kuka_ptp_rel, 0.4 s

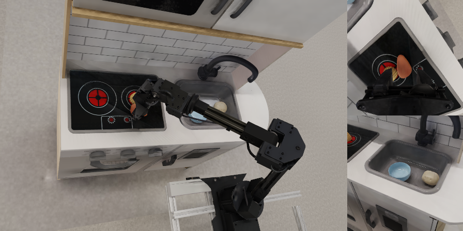R joints 47 25 -4 -10 67 -1, 274 278 65, 14 -6 -99, -78 61 -14, 44. Camera 2 501 700, 33 -42 -84, -16 -91 39

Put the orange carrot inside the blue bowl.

PTP_REL {A1 -0.85, A2 2.63, A3 2.68, A4 -0.68, A5 -4.00, A6 0.74}
GRIP(44.9)
